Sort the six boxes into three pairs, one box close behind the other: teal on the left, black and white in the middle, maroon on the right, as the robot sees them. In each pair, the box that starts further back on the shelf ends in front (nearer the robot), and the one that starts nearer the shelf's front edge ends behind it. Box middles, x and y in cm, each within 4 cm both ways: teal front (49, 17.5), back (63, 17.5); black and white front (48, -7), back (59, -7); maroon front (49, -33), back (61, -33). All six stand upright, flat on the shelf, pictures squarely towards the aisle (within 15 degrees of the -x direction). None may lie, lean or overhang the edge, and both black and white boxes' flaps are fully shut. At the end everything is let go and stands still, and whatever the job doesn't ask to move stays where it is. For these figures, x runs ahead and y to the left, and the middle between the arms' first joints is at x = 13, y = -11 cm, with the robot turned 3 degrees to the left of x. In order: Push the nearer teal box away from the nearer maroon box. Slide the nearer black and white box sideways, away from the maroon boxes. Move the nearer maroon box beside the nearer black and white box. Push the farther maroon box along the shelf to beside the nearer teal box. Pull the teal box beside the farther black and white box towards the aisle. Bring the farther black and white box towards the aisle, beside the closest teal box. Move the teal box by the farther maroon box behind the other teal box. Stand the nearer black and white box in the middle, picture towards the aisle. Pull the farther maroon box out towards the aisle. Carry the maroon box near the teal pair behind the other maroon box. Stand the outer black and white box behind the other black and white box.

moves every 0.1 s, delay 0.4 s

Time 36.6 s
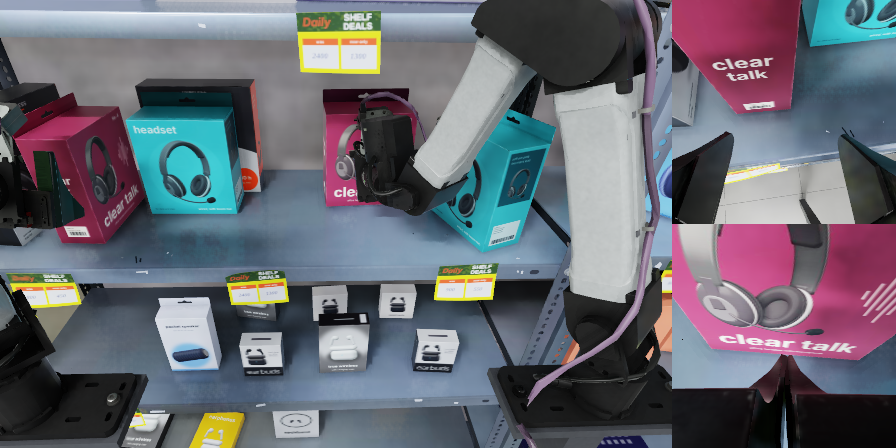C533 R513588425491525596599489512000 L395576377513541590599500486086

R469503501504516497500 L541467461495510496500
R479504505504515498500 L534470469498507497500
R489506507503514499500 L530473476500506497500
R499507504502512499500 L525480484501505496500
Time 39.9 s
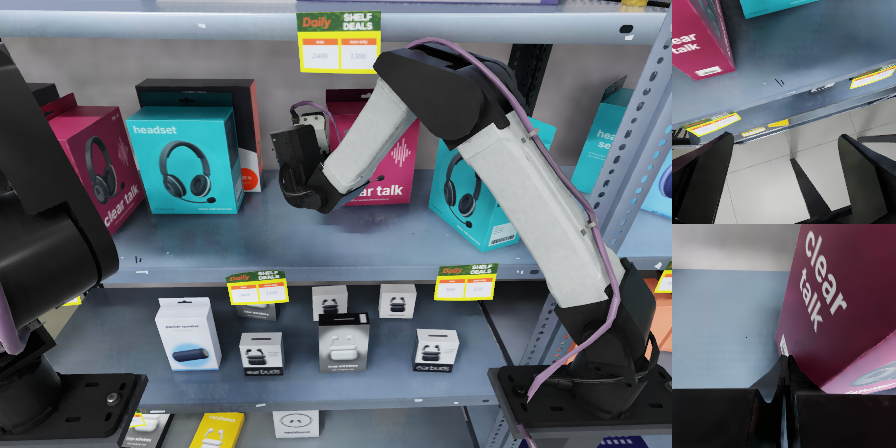C533 R498595437515520597598482489000 L411557357523551583596500473086

R539474505505498503500
R539475505505498503500
R540475505506498503500
R537476505506498503500
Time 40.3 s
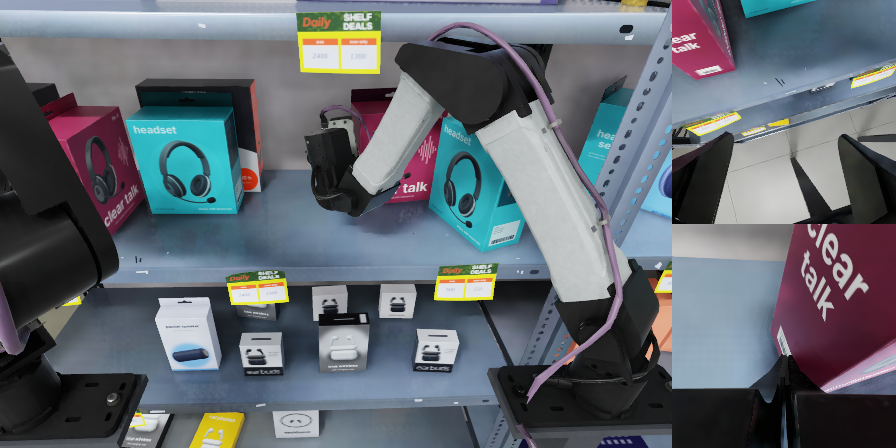C533 R512595438517521596597481487000 L411557357523551583596500473086

R535476504506498502500
R525475504506498502500
R517475504506498502500
R509475504506498502500
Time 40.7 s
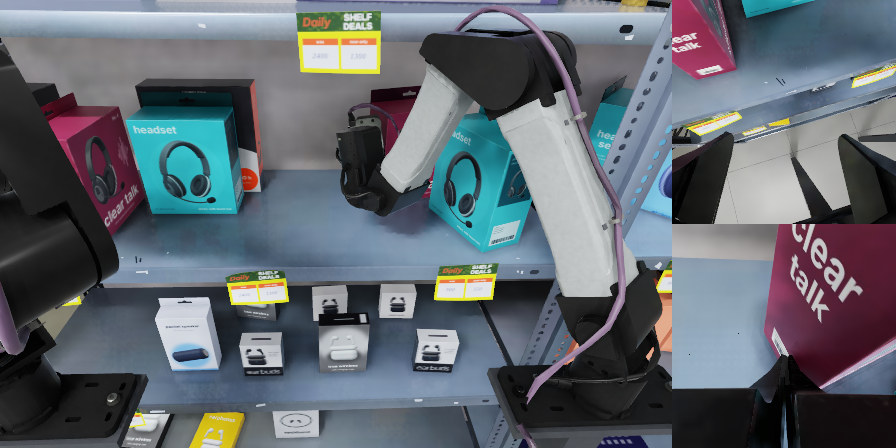C533 R524595438517522596598482487000 L411557357523551583596500473086

R506476503506498502500
R506476503506499502500
R506476503506499502500
R506476503506499502500
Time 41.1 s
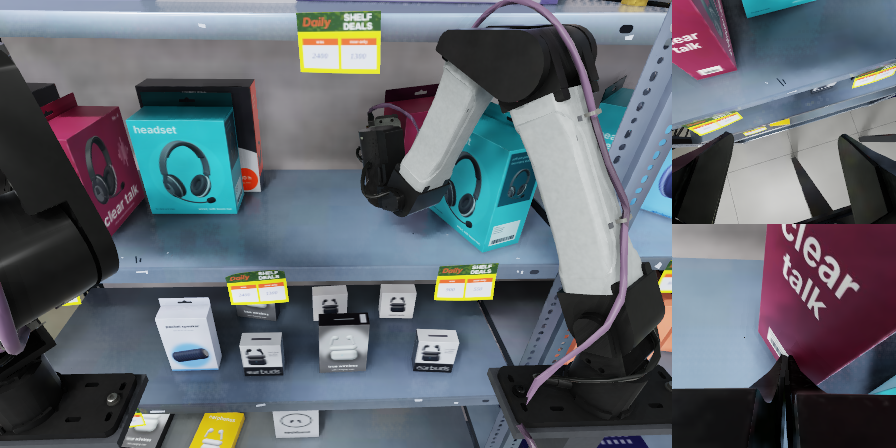C533 R530595438516522596598482487000 L411557357523551583596500473086

R506476503506499502500
R505477503506499502500
R502482503505500502500
R500491502503500501500
hold
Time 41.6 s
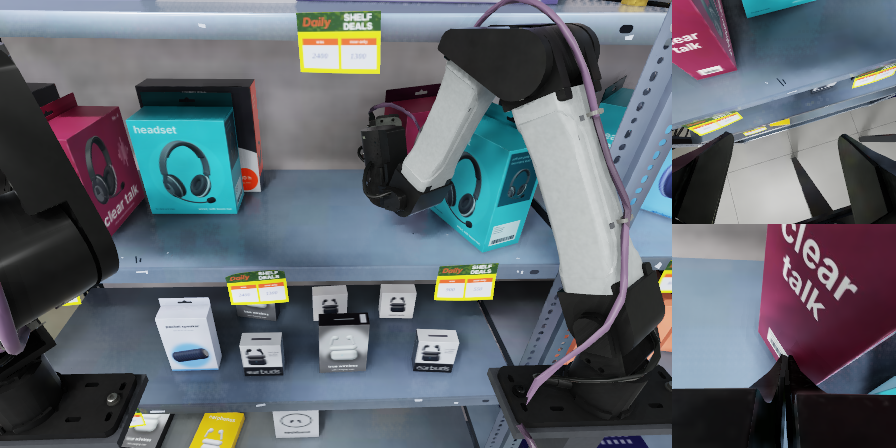C533 R531593438516521596598483488000 L411557357523551583596500473086

R500503499
R500503499
R500504499
R500504499
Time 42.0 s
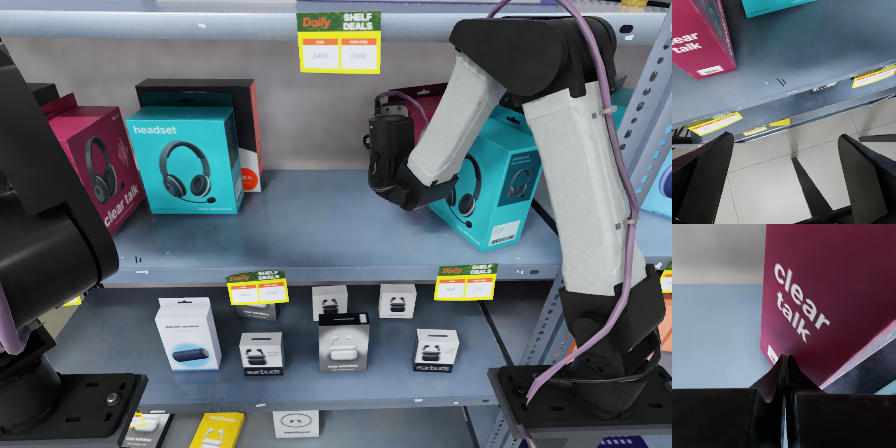C533 R531588439515516597598485487000 L411557357523551583596500473086

R500504499
R500504499
R500504499
R500504499
R500504499
R497503495499501500500
R495502491500502501500
R488502482500500501500
R481502474499497501500
R466498478501492502500
R456490486503488505500
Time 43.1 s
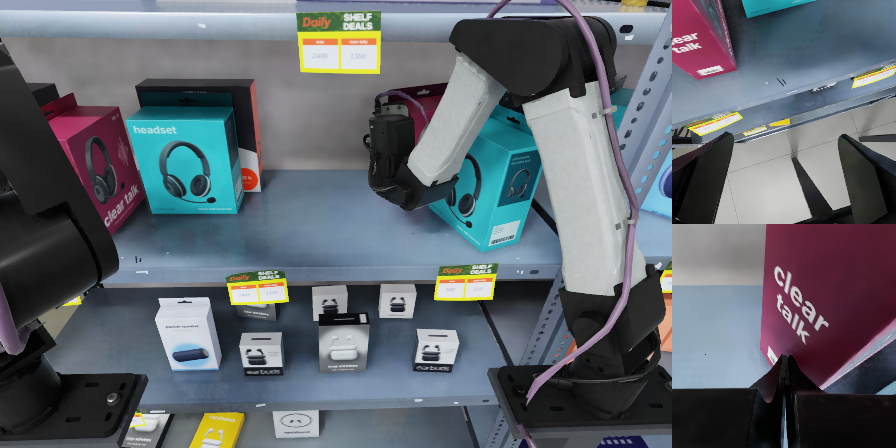C533 R531588439515516597598485487000 L411557357523551583596500473086

R441486492505483507514
R429487492505479509507
R416488491506475510520
R409490490506473511513
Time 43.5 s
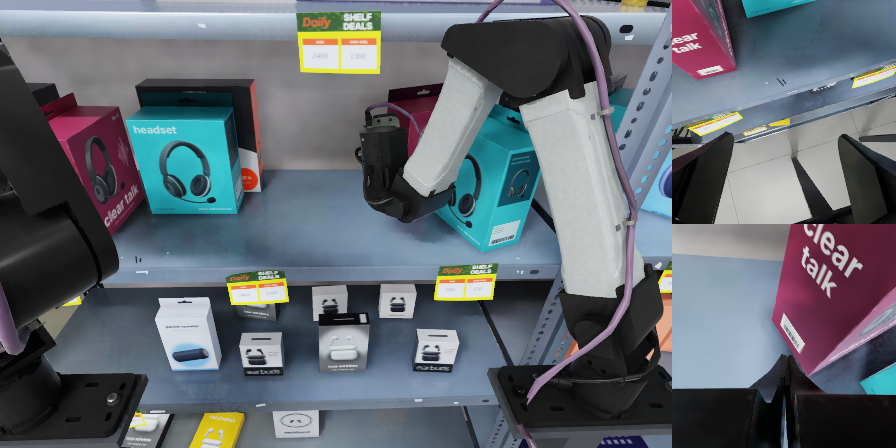C533 R525592432510519598598482493000 L411557357523551583596500473086

R409497488505472510530
R412502485504472509520
R412502483504471509531
R412501481505471509519
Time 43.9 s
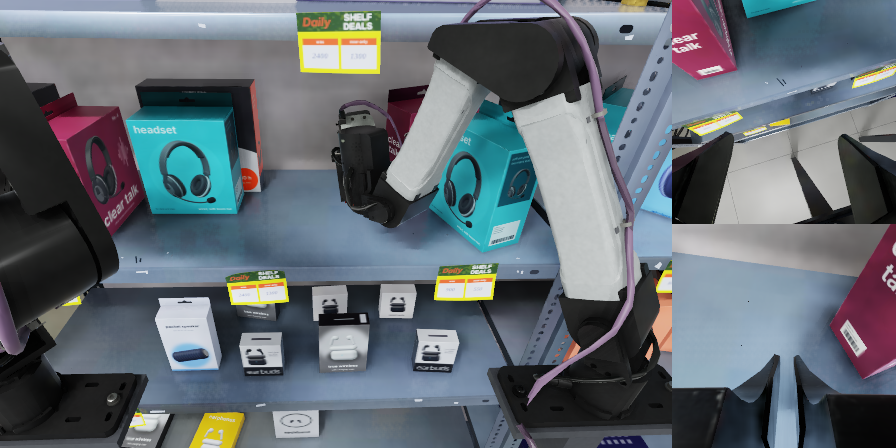C533 R505588428489514598599489512022 L411557357523551583596500473086

R412506479504469508531
R413511477503468507520
R420516481502468505520
R427519485502469504509
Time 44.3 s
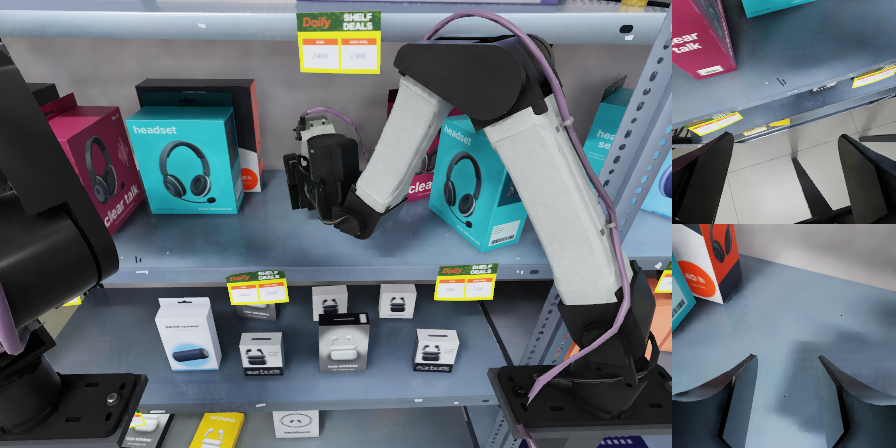C533 R481589424464510593593494537059 L411557357523551583596500473086

R442516491502474503505
R455514495501478503500
R469510496501484502500
R477509497500488501500
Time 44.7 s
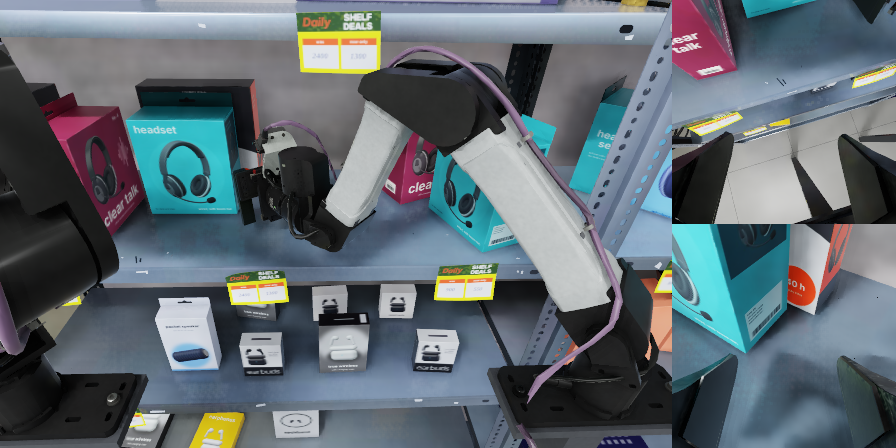C533 R459594420440506580580498560086 L411557357523551583596500473086

R486509498500492500500
R490510499499494500500
R492512499499496499500
R492512499499496499500
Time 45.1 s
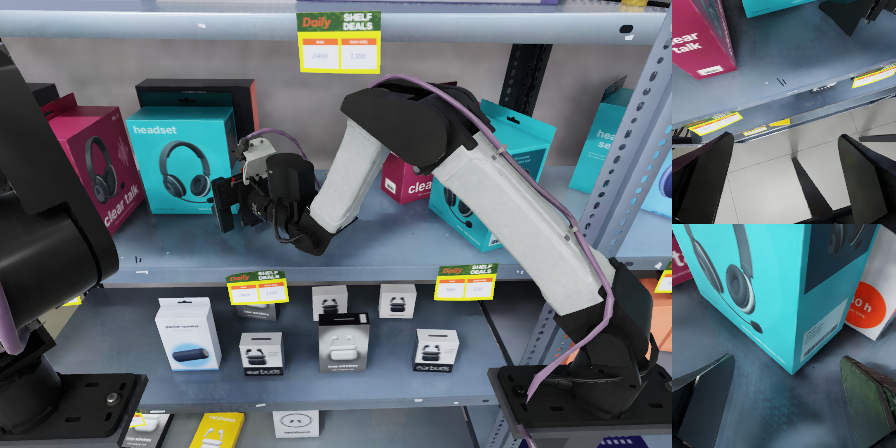C533 R449595419428503569569499572086 L411557357523551583596500473086

R493511499499497499500
R493511499499497499500
R495510499
R497507499
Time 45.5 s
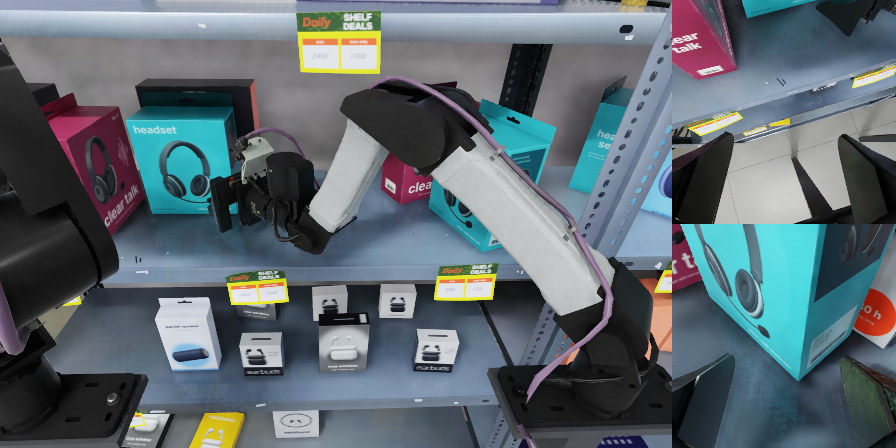C533 R448595419426503567567499574086 L411557357523551583596500473086

R498502499
hold
hold
hold
